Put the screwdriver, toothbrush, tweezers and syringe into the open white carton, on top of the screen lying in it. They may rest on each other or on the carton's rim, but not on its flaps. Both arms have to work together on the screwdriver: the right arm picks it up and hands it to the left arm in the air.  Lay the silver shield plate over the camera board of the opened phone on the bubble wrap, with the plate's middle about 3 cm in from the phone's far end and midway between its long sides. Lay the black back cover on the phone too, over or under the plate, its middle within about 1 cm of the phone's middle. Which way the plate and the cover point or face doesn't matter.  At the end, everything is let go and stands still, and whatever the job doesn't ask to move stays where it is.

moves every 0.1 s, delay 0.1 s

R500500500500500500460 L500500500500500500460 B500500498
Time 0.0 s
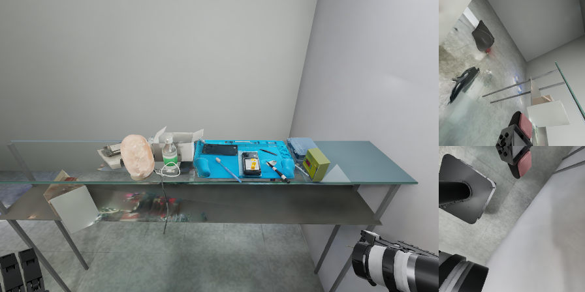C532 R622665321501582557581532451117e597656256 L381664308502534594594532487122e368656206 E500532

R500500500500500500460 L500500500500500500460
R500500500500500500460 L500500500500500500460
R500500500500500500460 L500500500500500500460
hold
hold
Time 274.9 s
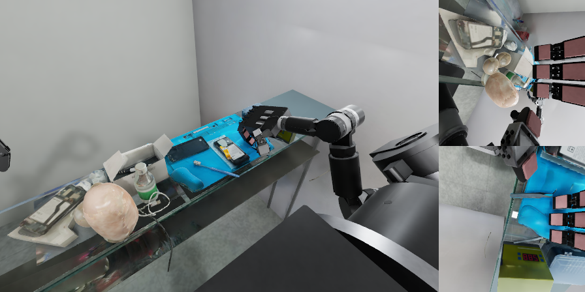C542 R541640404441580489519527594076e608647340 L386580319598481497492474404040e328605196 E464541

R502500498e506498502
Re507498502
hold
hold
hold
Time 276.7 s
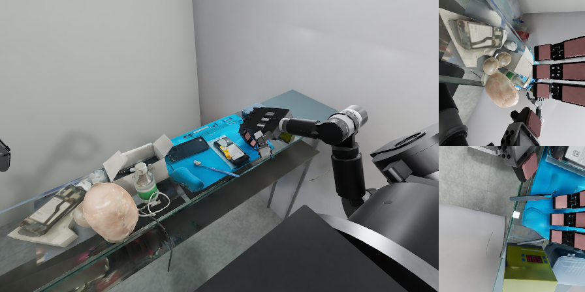C542 R542640402442581489519526594076e610647340 L386580319598481497492474404040e328605196 E464541

R503500498
hold
R501500499
R501500498
R502500498e508498500
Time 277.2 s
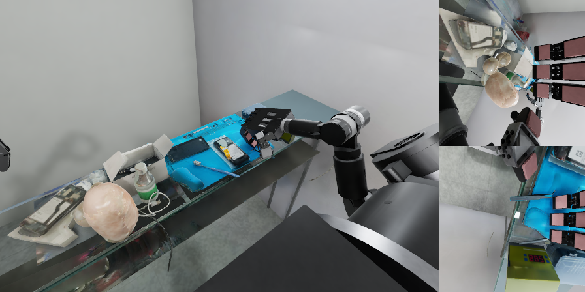C542 R543640401442581489519526594076e611647340 L386580319598481497492474404040e328605196 E464541

R502501499e508498500
R503501499
R502500499
R502500499
R502500498
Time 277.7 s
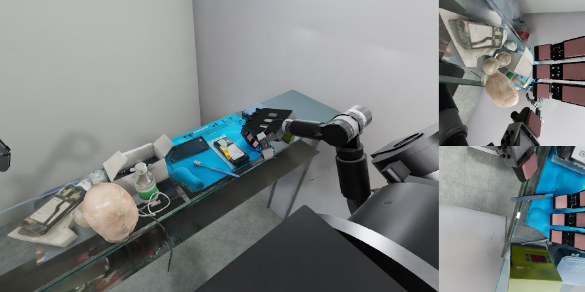C542 R544640400442581489519526594076e614646339 L386580319598481497492474404040e328605196 E464541

R502500498
R502500499
R502500499
hold
hold
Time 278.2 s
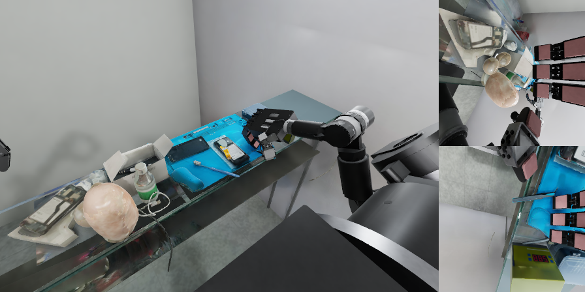C542 R545640399442581489519526594076e614646339 L386580319598481497492474404040e328605196 E464541

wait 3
R498500502
R496499504
R495499504
R495499501
R496500498
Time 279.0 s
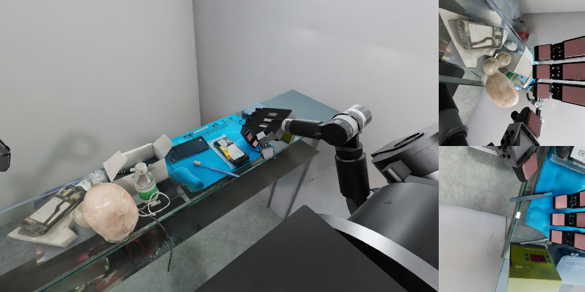C542 R544640400442581489520527594076e613646340 L386580319598481497492474404040e328605196 E464541

R496500497
R496500497
R496499497
R497499498
R500500498
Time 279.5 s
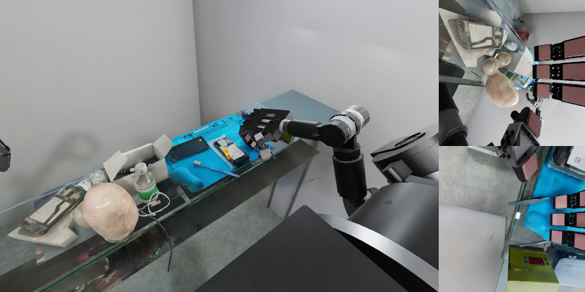C542 R542640399442581489520527594076e611647340 L386580319598481497492474404040e328605196 E464541

R501501498
R502501498
R502500498
R502500498
hold
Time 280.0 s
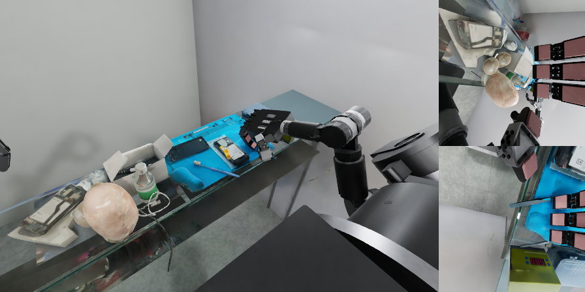C542 R542640398442581489519526594076e612647340 L386580319598481497492474404040e328605196 E464541

R501500499
R502500499
R502500499e508498500
R502500499e507498501
R503500499
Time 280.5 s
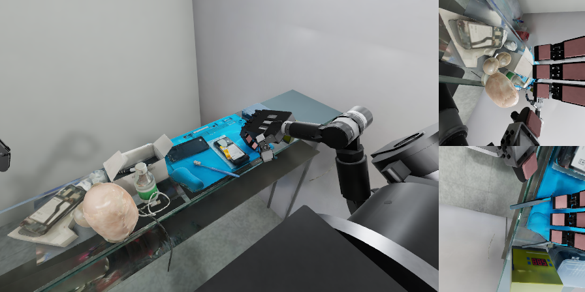C542 R543640397442581489520527594076e614646339 L386580319598481497492474404040e328605196 E464541

R502500498
R502500499
R501500499
hold
hold
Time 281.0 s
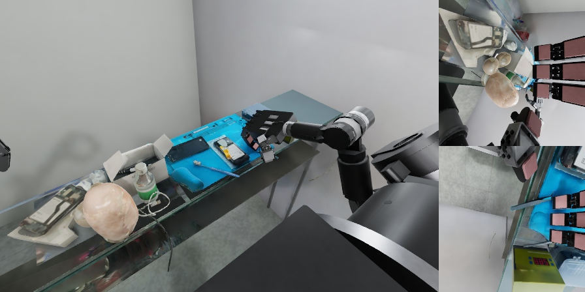C542 R544640397442581489520526594076e615646339 L386580319598481497492474404040e328605196 E464541

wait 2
R499495502
R497490504
R497486504
R499485502
R500485501
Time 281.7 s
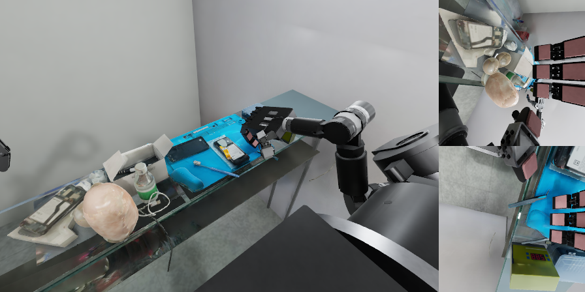C542 R543636398442581489520527594076e611644344 L386580319598481497492474404040e328605196 E464541

R499485501
R499490502
R499490502
R500487501
R499485501
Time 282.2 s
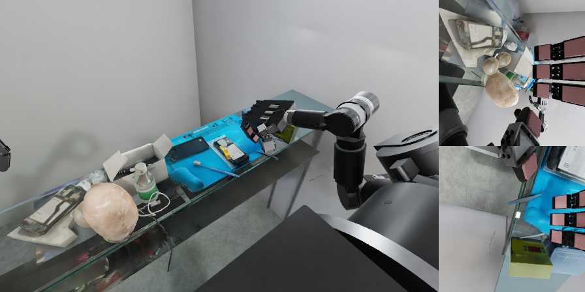C542 R543629398442581489520527594076e607641351 L386580319598481497492474404040e328605196 E464541

R499485501
R499490501e501491511
R500496501e505495505
hold
hold
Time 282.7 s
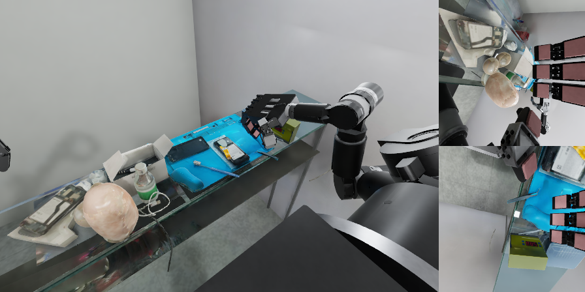C542 R543625398442581489519526594076e606637356 L386580319598481497492474404040e328605196 E464541

hold
R498500500501499500500e500501498
R493501499502496500500e498505495
R486503496503493500500e496508490
R480503495505490501500e495512485
R475503493506487502500e493516480
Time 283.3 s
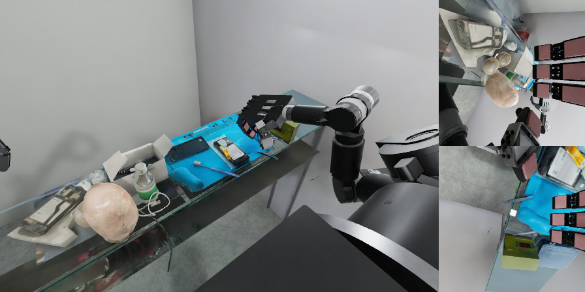C542 R539625398443581489512522597076e604640353 L386580319598481497492474404040e328605196 E464541

R470503491507486504500e492518475
R467501490508487505500e491519470
R465498489509487507500e490520466
R466494489510488510500e491520460
R470493490510491511500e492520455
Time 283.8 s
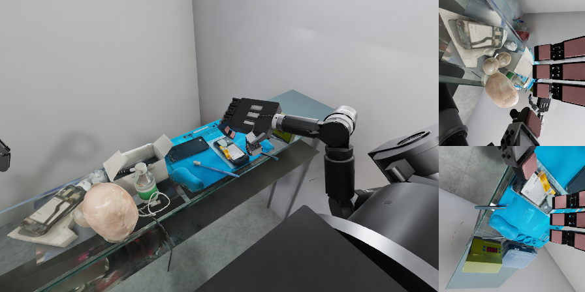C542 R521624394438578488485503599076e600649338 L386580319598481497492474404040e328605196 E464541

R476491493510495512500e492517453
R483489498509499514500e492515449
R493490502508504514500e492512446
R503493507506508513500e493508446
R514497511505512512500e494505445
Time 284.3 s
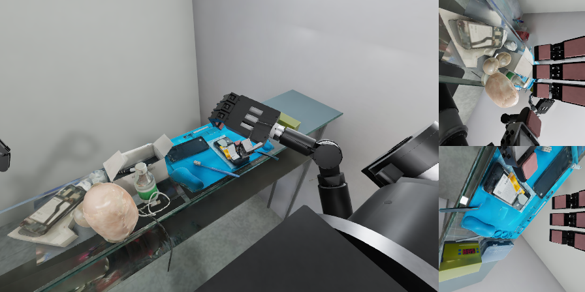C542 R513617394422562502486479597076e595657311 L386580319598481497492474404040e328605196 E464541

R524503514503515510500e494501446
R534511516500518509500e494498447
R541518515498519507500e495495450
R546524512497520504500e495492454
R547528508496520501500e495491458
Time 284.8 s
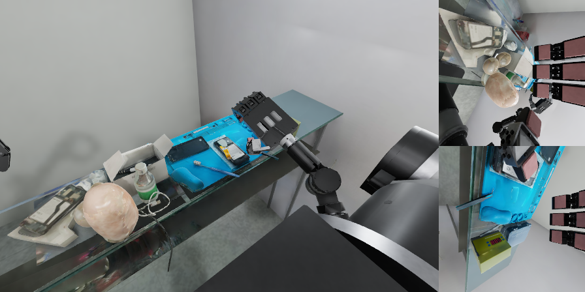C542 R531621403419549532521474594076e592657285 L386580319598481497492474404040e328605196 E464541

R545529504495518500500e496490464
R542528501495516499500e496491470
R535525498495513499500e497491476
R525520497496509499500e497493482
R515512497497505499500e498496490
